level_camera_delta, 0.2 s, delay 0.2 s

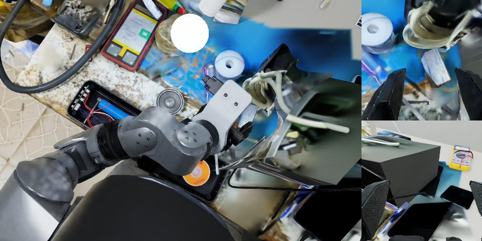R 287 534 -79, 13 26 96, 99 -3 -13, 82. L 100 658 124, 56 71 43, 72 -15 -68, 51. Camera 734, 0 99 17, 100 0 0

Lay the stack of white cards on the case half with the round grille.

R500500500 L502500502501497500499
